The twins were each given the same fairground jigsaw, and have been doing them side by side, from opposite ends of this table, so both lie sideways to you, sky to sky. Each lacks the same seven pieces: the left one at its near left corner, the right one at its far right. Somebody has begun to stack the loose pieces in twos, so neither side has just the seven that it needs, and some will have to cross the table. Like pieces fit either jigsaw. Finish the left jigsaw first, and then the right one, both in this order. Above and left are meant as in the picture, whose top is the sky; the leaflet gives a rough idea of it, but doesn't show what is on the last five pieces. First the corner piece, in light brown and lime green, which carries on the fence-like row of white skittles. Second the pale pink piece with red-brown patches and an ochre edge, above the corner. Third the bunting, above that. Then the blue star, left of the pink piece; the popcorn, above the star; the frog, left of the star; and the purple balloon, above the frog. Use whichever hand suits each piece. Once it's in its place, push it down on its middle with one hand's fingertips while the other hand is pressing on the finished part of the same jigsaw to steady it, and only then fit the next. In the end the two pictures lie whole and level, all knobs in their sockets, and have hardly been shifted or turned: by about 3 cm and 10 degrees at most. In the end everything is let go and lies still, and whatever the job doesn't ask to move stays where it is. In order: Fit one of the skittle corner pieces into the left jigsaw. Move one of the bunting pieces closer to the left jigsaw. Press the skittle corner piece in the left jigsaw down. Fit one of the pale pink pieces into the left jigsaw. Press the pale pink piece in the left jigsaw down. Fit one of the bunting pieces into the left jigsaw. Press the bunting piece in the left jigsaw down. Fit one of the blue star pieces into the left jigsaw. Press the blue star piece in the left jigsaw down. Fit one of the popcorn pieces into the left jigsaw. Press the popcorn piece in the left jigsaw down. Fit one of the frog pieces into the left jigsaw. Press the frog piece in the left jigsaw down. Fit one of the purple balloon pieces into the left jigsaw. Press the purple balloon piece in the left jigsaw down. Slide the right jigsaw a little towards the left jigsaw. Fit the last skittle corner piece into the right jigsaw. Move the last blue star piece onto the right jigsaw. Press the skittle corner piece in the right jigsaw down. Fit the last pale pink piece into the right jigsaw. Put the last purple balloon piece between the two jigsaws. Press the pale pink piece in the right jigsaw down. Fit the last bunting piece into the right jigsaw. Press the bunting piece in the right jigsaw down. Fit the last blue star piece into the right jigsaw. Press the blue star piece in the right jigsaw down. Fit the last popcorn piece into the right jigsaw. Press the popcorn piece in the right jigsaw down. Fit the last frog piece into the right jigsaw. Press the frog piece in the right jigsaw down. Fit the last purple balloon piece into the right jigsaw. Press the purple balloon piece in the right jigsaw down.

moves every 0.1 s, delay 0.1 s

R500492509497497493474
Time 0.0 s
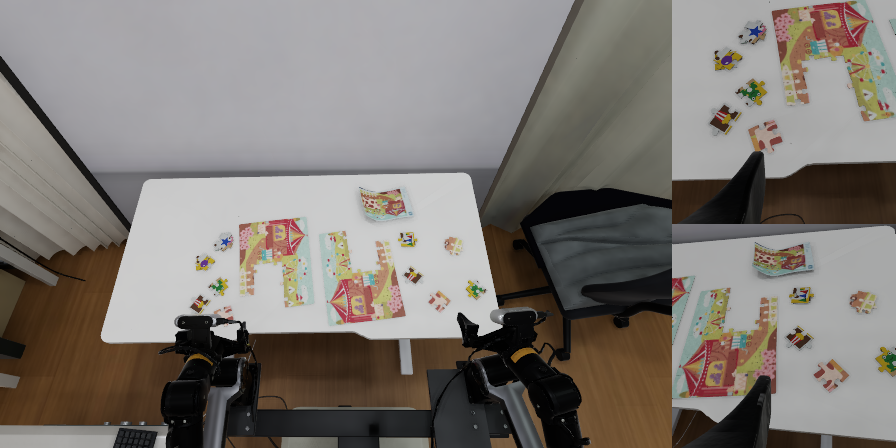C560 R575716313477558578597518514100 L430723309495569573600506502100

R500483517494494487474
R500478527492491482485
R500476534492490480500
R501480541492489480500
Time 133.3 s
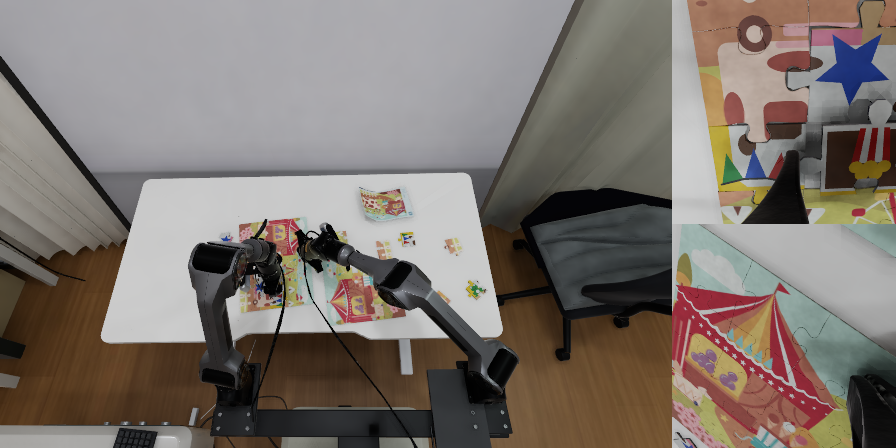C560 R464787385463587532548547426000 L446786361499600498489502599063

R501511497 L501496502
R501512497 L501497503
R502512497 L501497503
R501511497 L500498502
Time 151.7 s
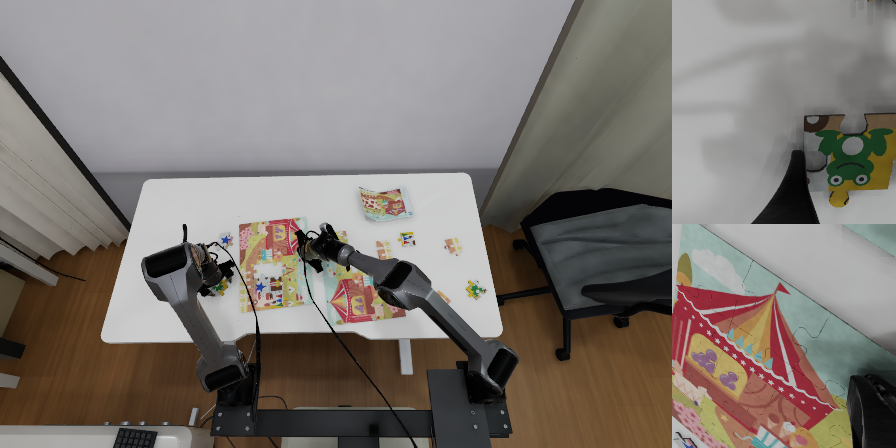C560 R464787385463587532548547426000 L403788358499600499575502566058

R501511497
R502512497
R502512497
R502511497
R501511497
R501511497
R501511497
R502511497
R501511497
R501511497
R501511497 L499493501
R502512497 L499484502
R502512497 L506480507501492500500
R502512497 L513477513501484501500
R501511497 L519476519502477501500
R501511497 L522478521501475501500
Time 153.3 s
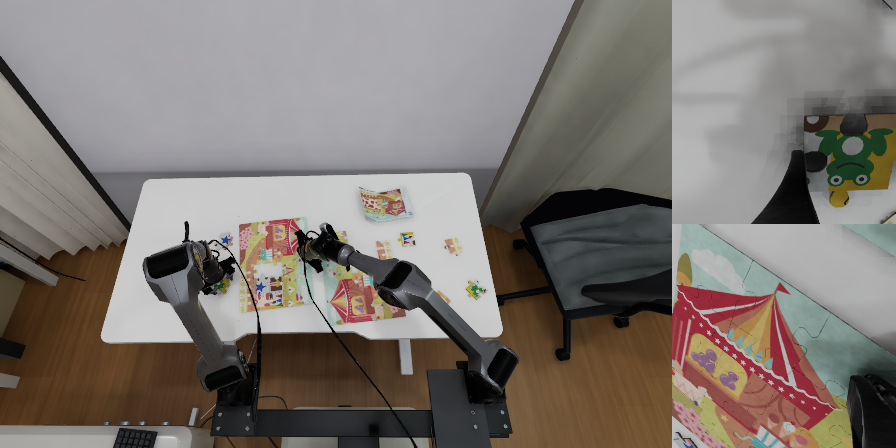C560 R464787385463587532548547426000 L405786360499600499568502573058

R501511497 L522481521501475500500
R502511497 L522482521501476500500
R502512497 L523484520501476501500
R501512497 L524487519500475501500
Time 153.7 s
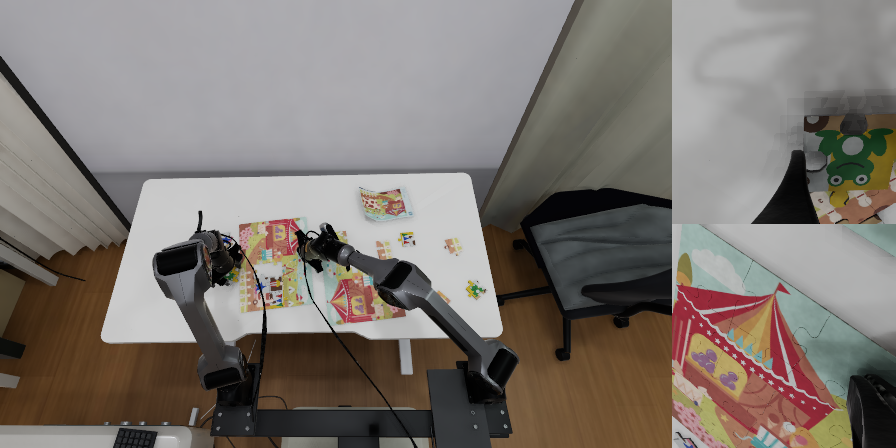C560 R464787385463587532548547426000 L413783367499600499545501589058

R501511497 L525490517500475500500
R502512497 L525493515499475500500
R502512497 L525495513499476500500
R501511497 L525496512499477500500
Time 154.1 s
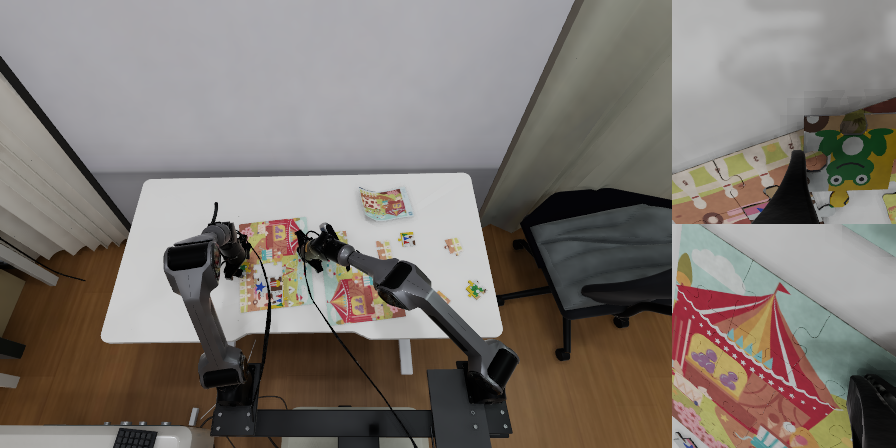C560 R464787385463587532548547426000 L421782373500600499519501598058

R501511497 L517495508500484501500
R502512497 L514496505500486501500
R502512497 L513497503500487501500
R502512497 L513498504500487501500
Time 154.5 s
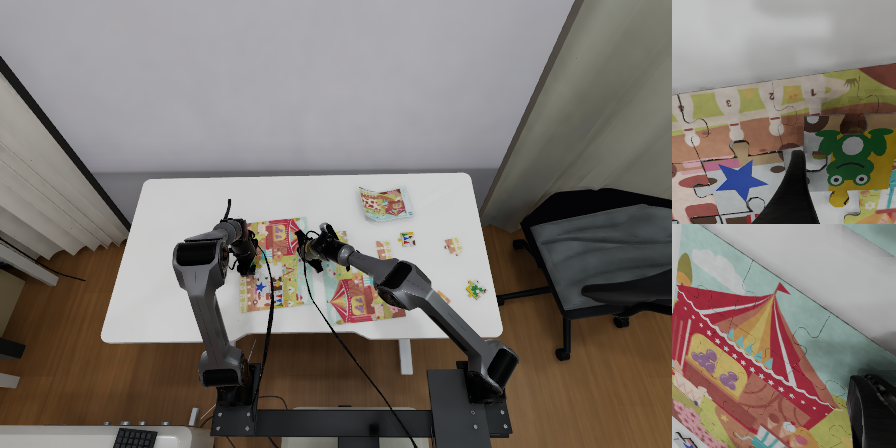C560 R464787385463587532548547426000 L427783375500600499498501600058

R501511497 L511497505500489501500
R501511497 L508497503501494501500
R502512497 L506497501501499501500
R502512497 L505498500
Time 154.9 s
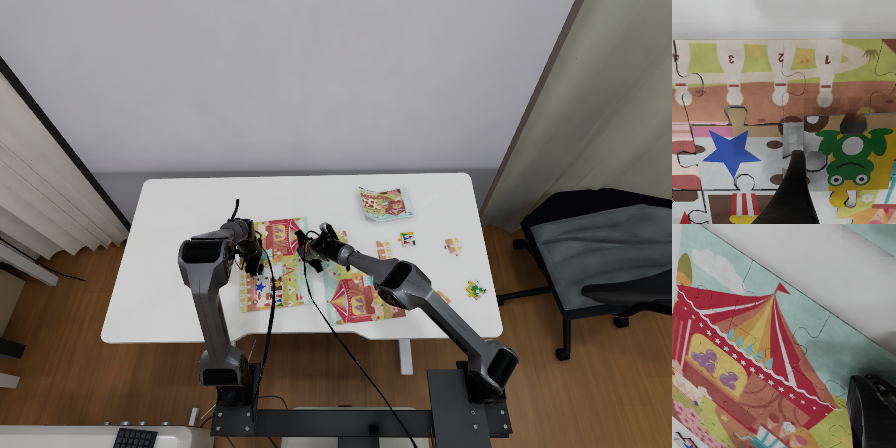C560 R464787385463587532548547426000 L431784376500600498487502599058

R501512497 L505499498500503501500
R501511497 L504500496
R502511497 L502498496
R502512497 L501497497
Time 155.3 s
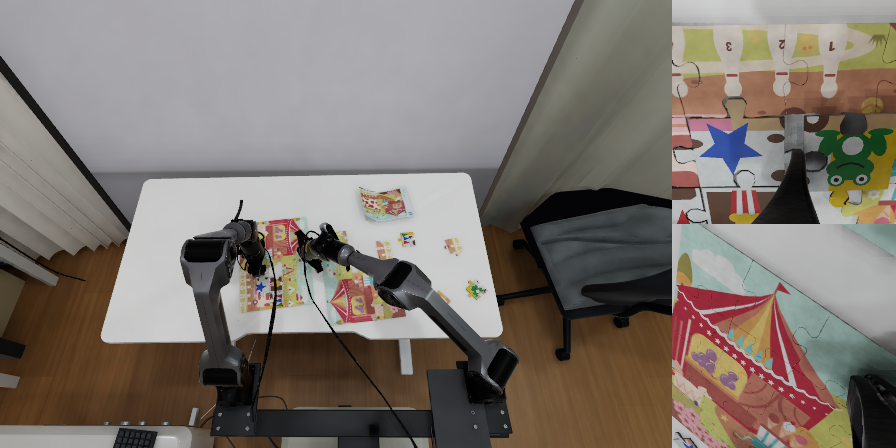C560 R464787385463587532548547426000 L433786375500600498488502599058

R502511497 L500495498
R501511497 L500495498
R501511497 L499495498
R501511497 L499495498
R502512497 L499495499
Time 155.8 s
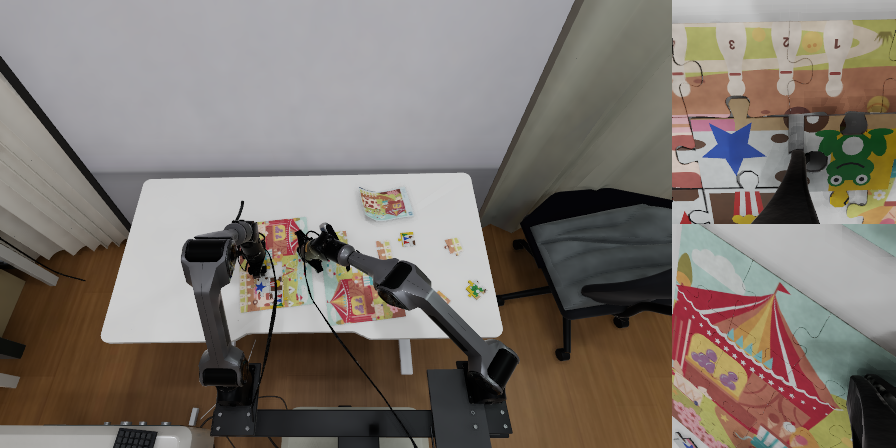C560 R464787385463587532548547426000 L433786375500600498489502599058

R501511497 L500495501
R502511497 L500495501
R502512497 L500496501
R501512497 L500498500
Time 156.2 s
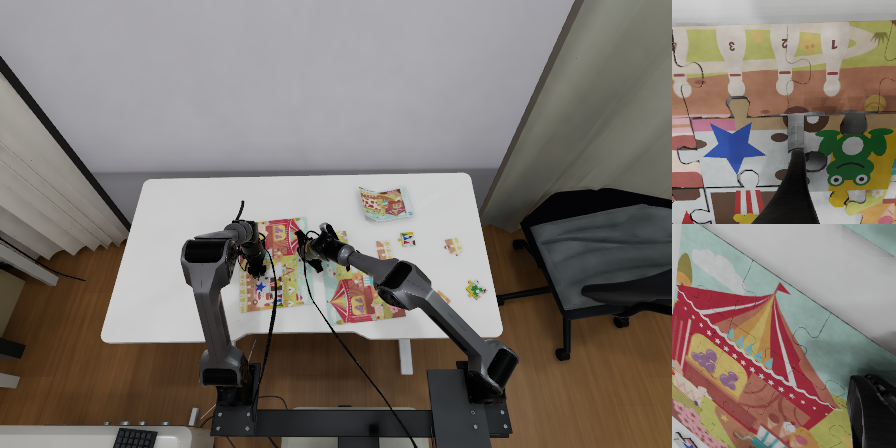C560 R464787385463587532548547426000 L433785375499600498489502599058

R501511497
R502512497
R502512497
R501511497
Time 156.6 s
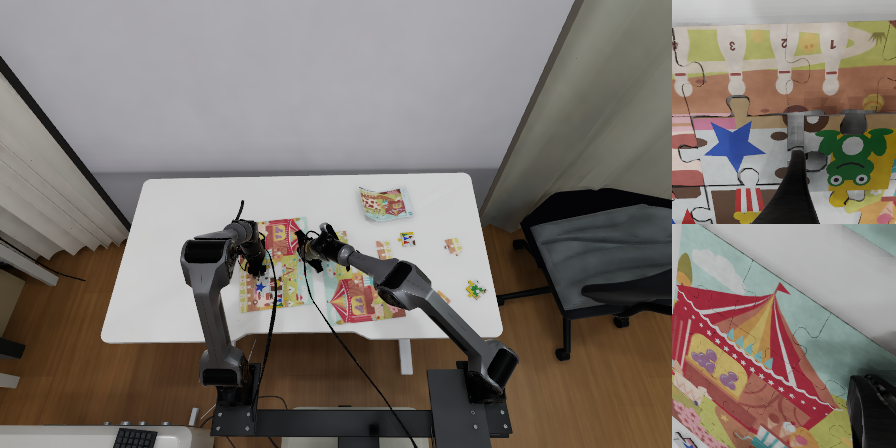C560 R464787385463587532548547426000 L433785375499600498489502599058

R501511497
R502511497
R502512497 L501502499
R502512497 L502505498
R501511497 L503507497
R501511497 L504509497
R501511497 L504510497
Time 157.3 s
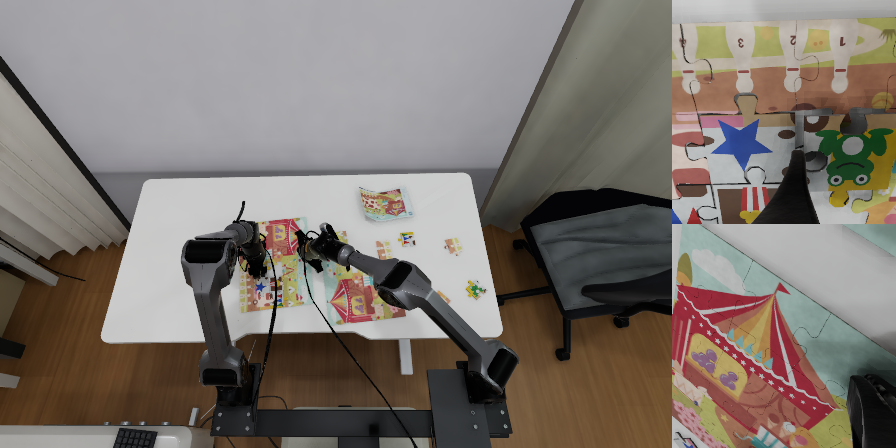C560 R464787385463587532548547426000 L433785374499600497489503599058

R502511497 L502508498
R502511497 L501507498
R501512497 L500506498
R501511497 L500506498
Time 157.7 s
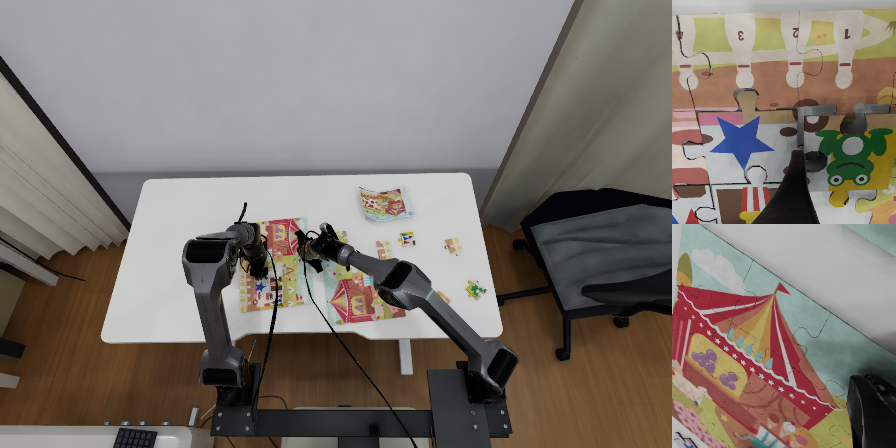C560 R464787385463587532548547426000 L434786374499600498489502599058

R501511497 L500506498
R502512497 L500506499
R502512497 L500505499
R502511497 L500503499
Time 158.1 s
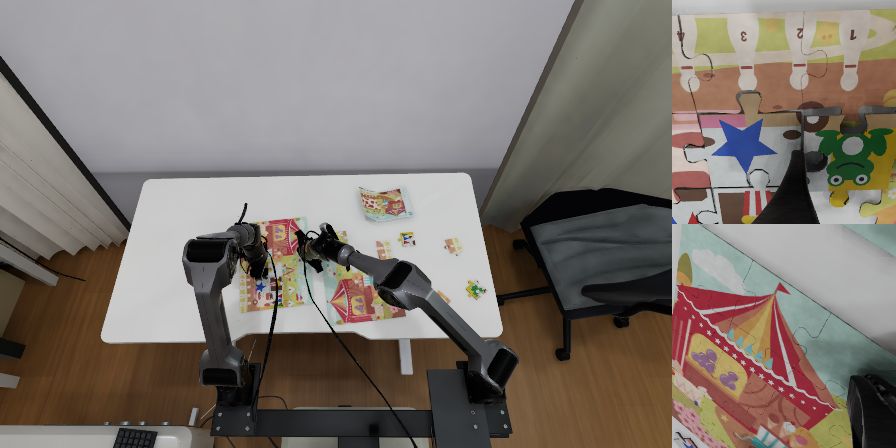C560 R464787385463587532548547426000 L434787374499600498489502599058

R501511497
R501511497
R501511497
R502511497
R502512497
R502512497
R501511497
R501511497
R501511497
R502512497
R502512497
R501511497 L497494503
R501511497 L495489506
R502512497 L495489506
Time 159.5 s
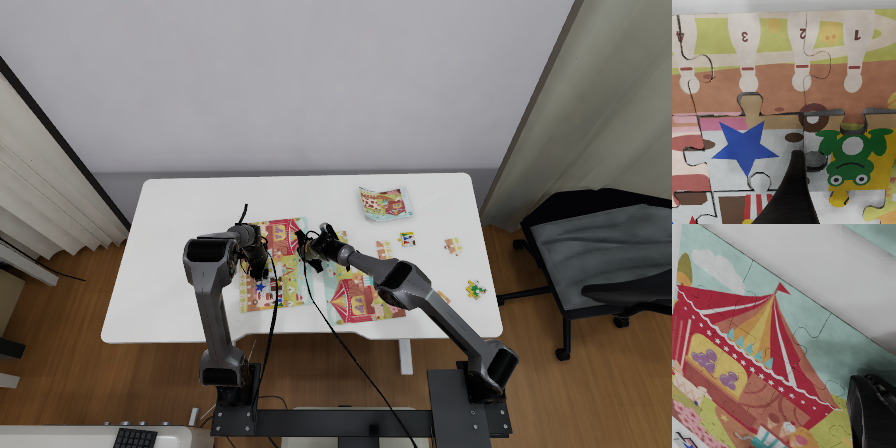C560 R464787385463587532548547426000 L434787373499600498489502599058

R502512497 L496490506
R502511497 L498494504
R501511497 L500497503
R501511497 L501500502
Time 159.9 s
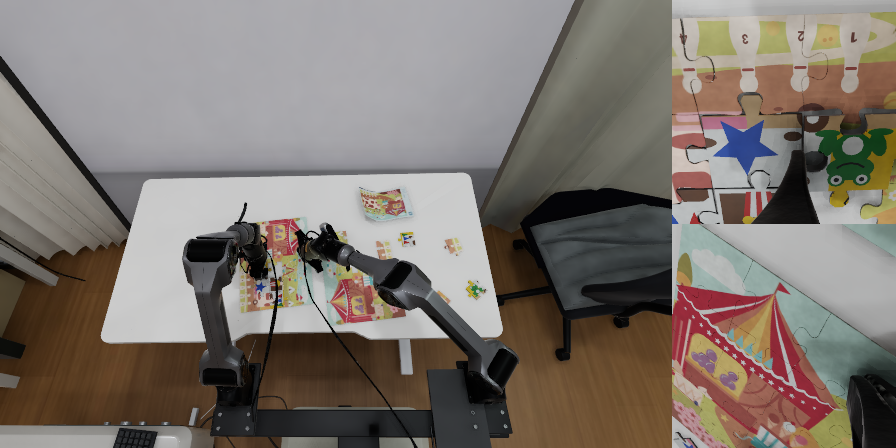C560 R464787385463587532548547426000 L434787373499600497489503599058

R502511497 L502502502
R502512497 L502503501
R502511497 L501502500
R501511497
R501511497
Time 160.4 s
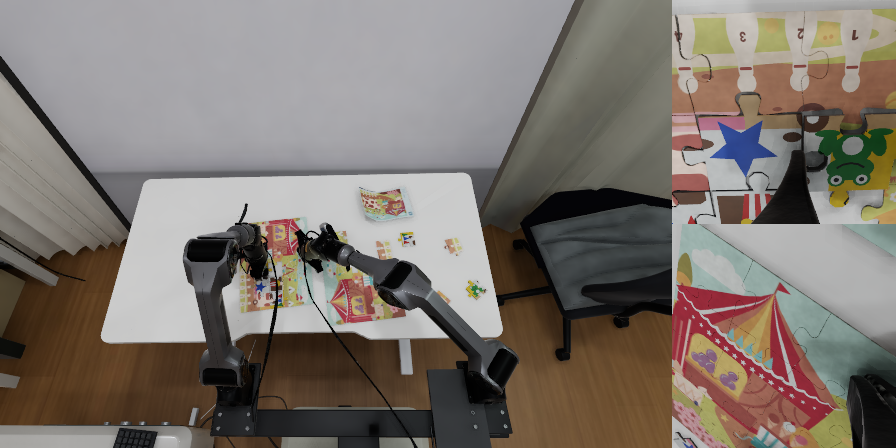C560 R464787385463587532548547426000 L434788374499600498489502599058

R501511497
R502511497
R502511497
R501511497
R501510497
R501511497
R502512497
R501511497
R501511497
R501511497
R502512497
R502512497
R502511497
R501511497
R501511497
R502512497
R502511497 L500500500500500500514
R502511497 L500500500500500500507
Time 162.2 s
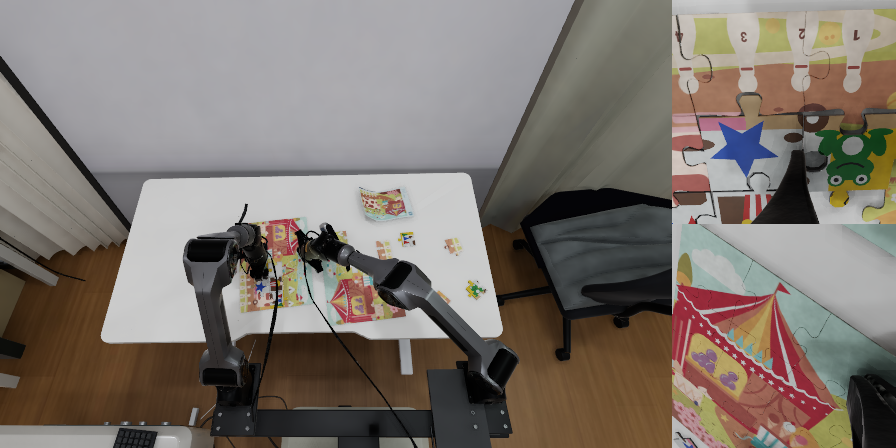C560 R464787385463587532548547426000 L434788373499600498489502599061

R501511497
R501511497
R501511497
R502511497
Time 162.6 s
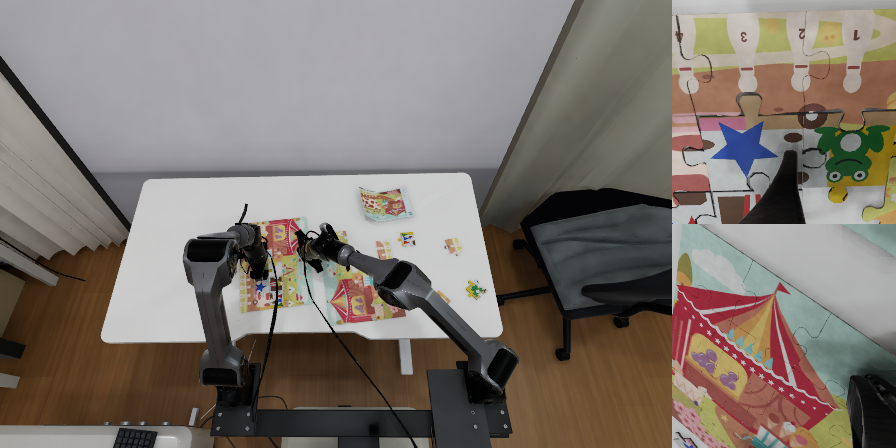C560 R464787385463587532548547426000 L434788373499600498489502599065

R502511497
R501511497 L500494500
R501511497 L500488500
R501511497 L500489500
R502512497 L499490499
R502512497 L499495499500500500460
R502511497 L499497499500500500460
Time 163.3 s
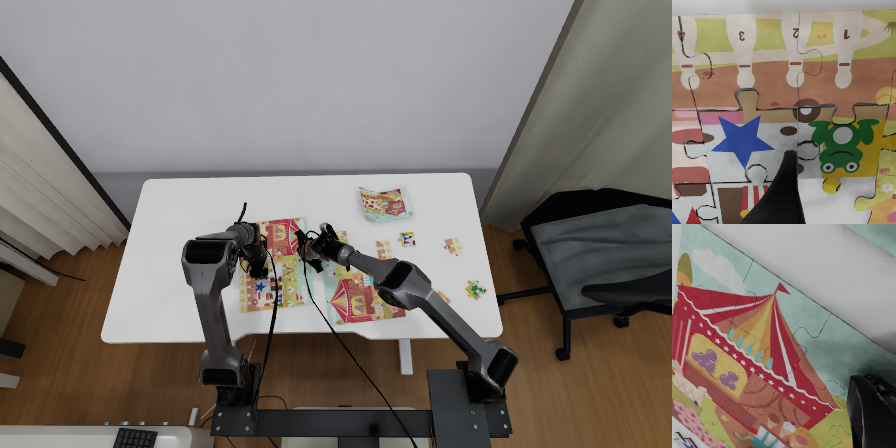C560 R464787385463587532548547426000 L434786374499600499489501599058

R501511497 L499499500500500500460
R501511497 L499501501500500500469
R501511497 L499505502500500500481
R502512497 L499508502
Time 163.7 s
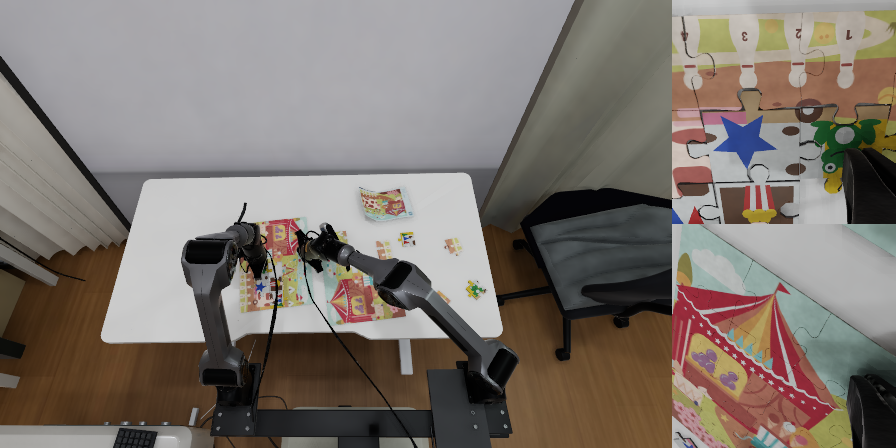C560 R464787385463587532548547426000 L434786374499600498489501599001

R502512497 L499510501
R502511497 L499508500
R501511497 L499507497500500500500
R501511497 L498507492498500500500
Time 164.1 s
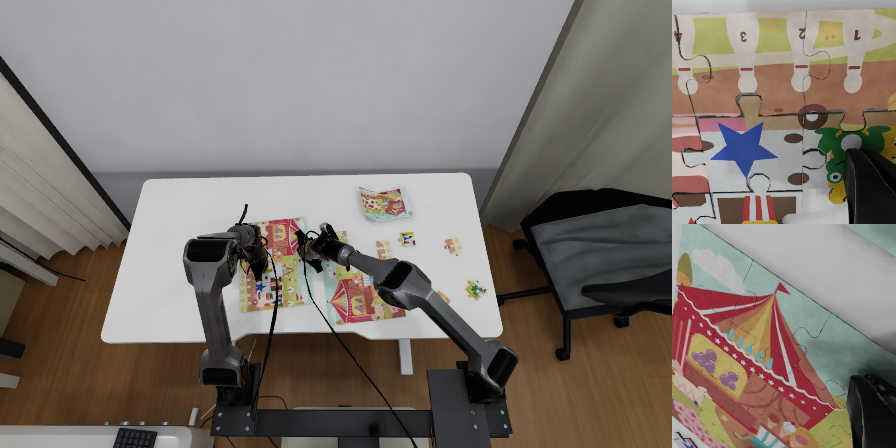C560 R464787385463587532548547426000 L434788373499600498489502599000

R506519494497501498500 L498510490496500501500
R509526491496501496500 L498513488495500501500
R511530489495501495500 L498515486495500501500
R511529490495501495500 L498514487495500500500
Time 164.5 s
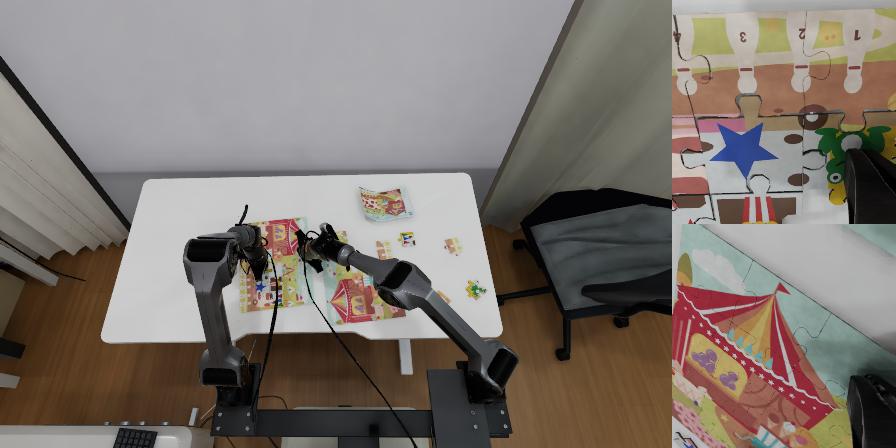C560 R464787385463587532548547426000 L434788373499600499489501599000

R510528490496501495500 L498514486495500500500
R510528490496501495500 L498514487495500500500
R510529490495501495500 L498514487495500500500
R510528490496500495500 L498513488495500500500
R509525491496500496500 L499513488495500500500
R507522493497501497500 L499513488495500500500
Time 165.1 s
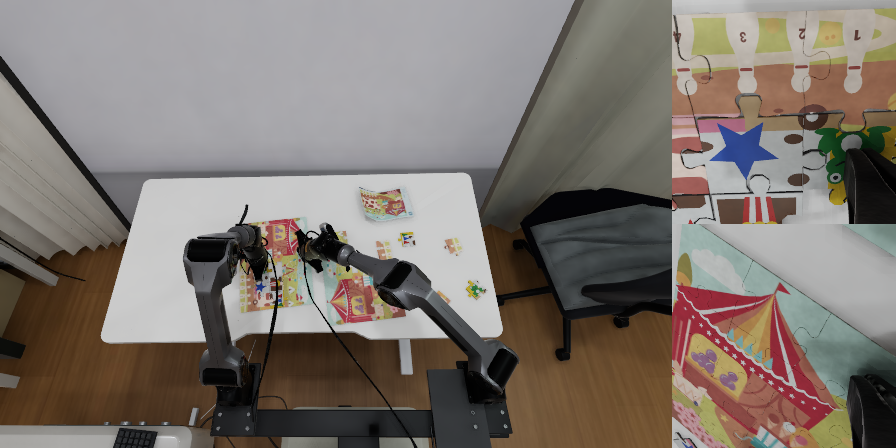C560 R464787385463587532548547426000 L434788373499600499489501599000

R505518494498501498500 L498513487495500500500
R504516495 L498513487495500500500
R503514496499500499500 L498513487495500500500
R502512497 L498512488495500500500
R501510497499500500500 L498512488496500500500
R501510498 L499512488495500500500
R502512497 L499512488495500500500
R502511497 L498512489496500500500
R502511497 L498512488496500500500
R502511497 L498512488495500500500
R502511498 L498512489496500500500
R502511498 L498512489496500500500
R501511498 L498512488495500500500
R502511497 L499512489496500500500
R502511497 L499512488495500500500
R502511497 L498512488495500500500
R501510498 L498512488496500500500
R501511498 L498512488495500500500
R502511497 L499504493498500500500
R502512497 L499495499500500500500
R502512497 L498489498
R501511497 L498482498
R502511497 L499480498500500500540
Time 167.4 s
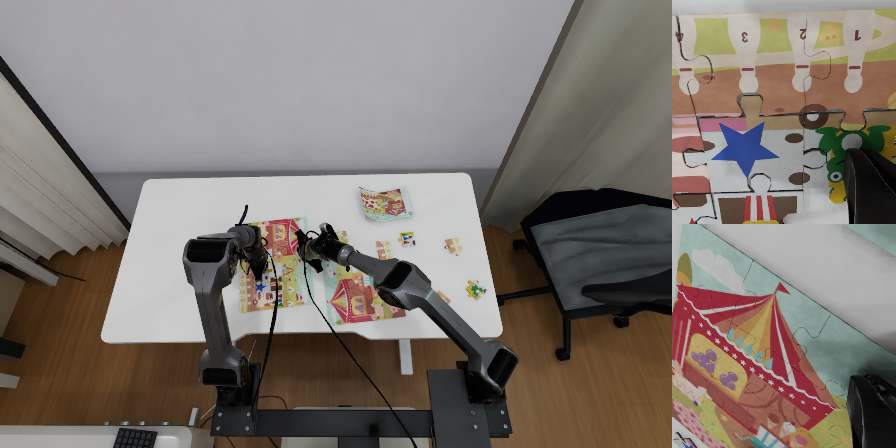C560 R464787385463587532548547426000 L434787373499600499489501599000

R502511497 L499481499500500500540
R502511497 L486483501500508500540
R501511498 L474484503499515500539
R501510498 L463485505499521500525
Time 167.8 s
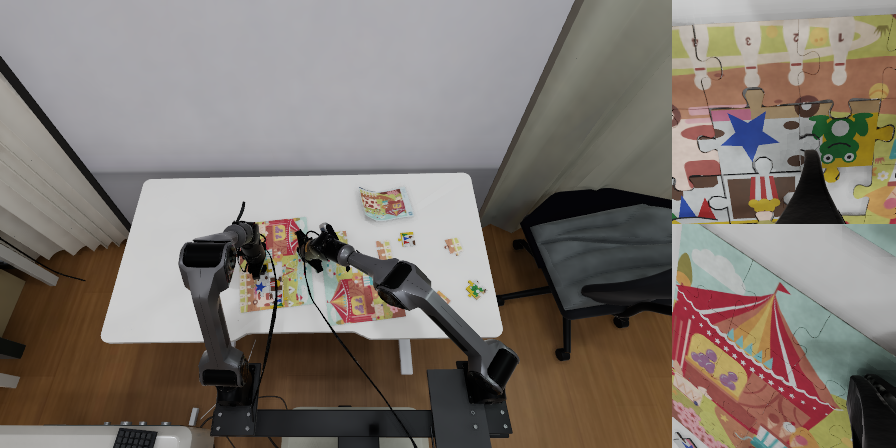C560 R464787385463587532548547426000 L433782373498600499494501600052

R502511497 L458487509500523500510
R502511497 L458489510501524500500
R502511497 L459491511501524500500
R501510498 L460493510501525500500
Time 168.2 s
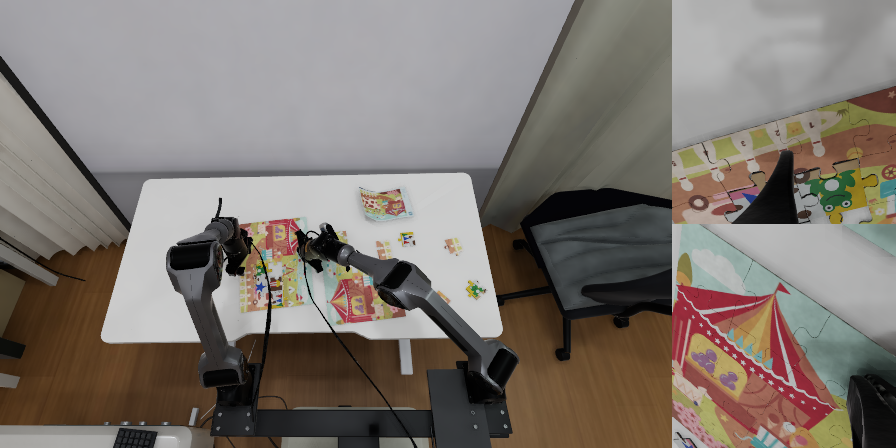C560 R464787385463587532548547426000 L418779375497600499523501597069

R501511498 L461496509500525500500
R501511498 L461500508499524500500
R502511497 L461501507499524499500
R502511497 L462502507499524499500
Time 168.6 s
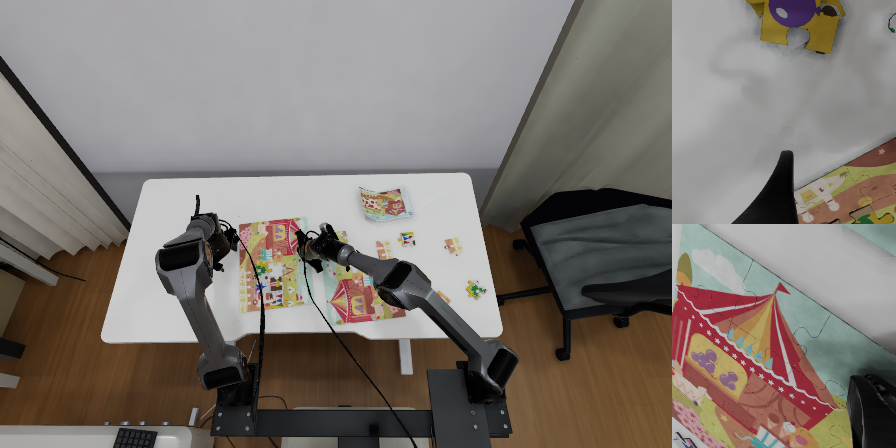C560 R464787385463587532548547426000 L407778377497600500546502589069

R502511497 L463503507500524499500
R502511497 L464504508500524500500
R502511497 L467505508500523500500
R501511498 L476503506500516499500
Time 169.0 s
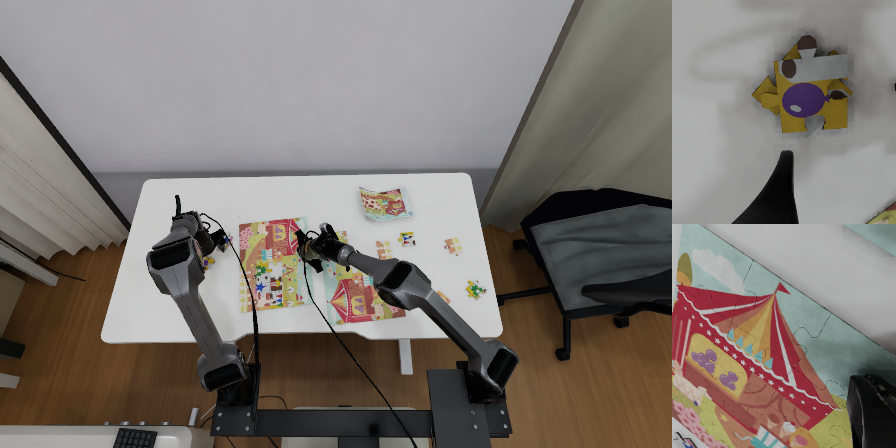C560 R464787385463587532548547426000 L394780379497600500568502573069

R501511497 L480504504500514499500
R502511497 L483504504500512499500
R502511497 L484505504500511499500
R502511497 L486504504500509499500
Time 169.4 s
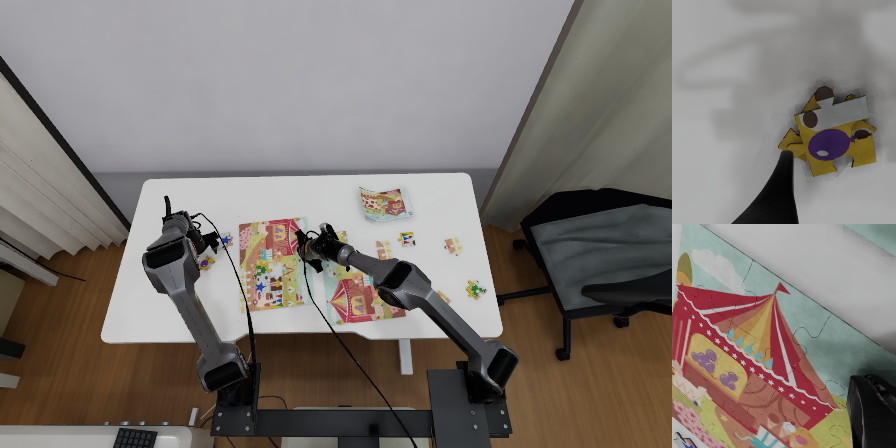C560 R464787385463587532548547426000 L388782380497600500579503561069

R502511498 L489502504500507499500
R501511497 L494500503500527499500
R501511498 L497499502500549500500
R502511497 L499498502500565500500
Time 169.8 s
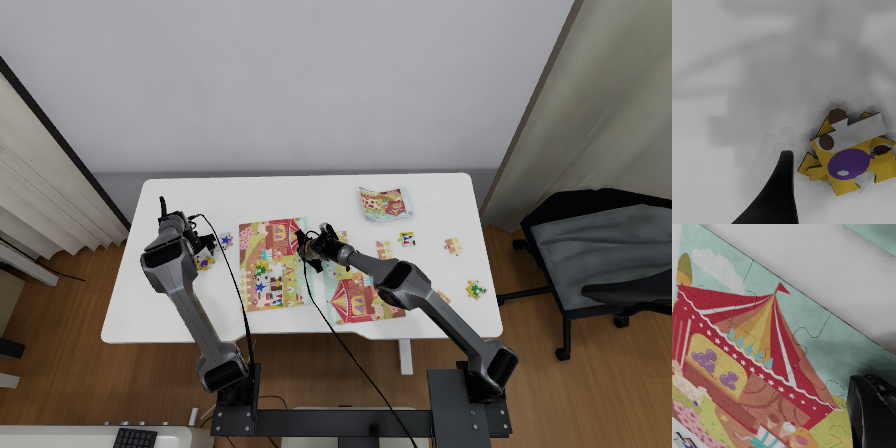C560 R464787385463587532548547426000 L385783380497600500593503536069

R502512497 L499498502500571500500
R502512497 L499498502499572500500
R502511497 L499499502499572500500
R502511497 L500501502500548500500
